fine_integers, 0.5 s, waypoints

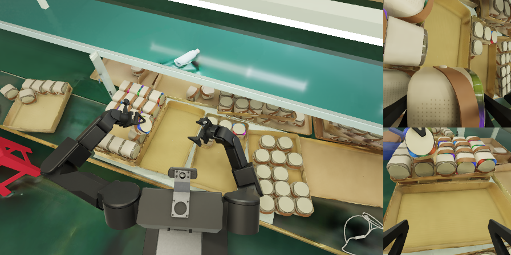R 436 -21 282, 34 84 -42, 93 -37 2, 99. L 468 275 282, 29 -61 -74, -13 -79 60, 72. Camera -130 -40 1279, 50 3 -86, 6 -100 0
43558,-2054,28154,-18446,-12702,-12029,9901,46758,27460,28190,24412,-354,4187,7193

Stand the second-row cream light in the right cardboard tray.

44082,1674,29324,-16923,-14311,-10603,9901,45245,21654,29013,22633,1152,4045,3136
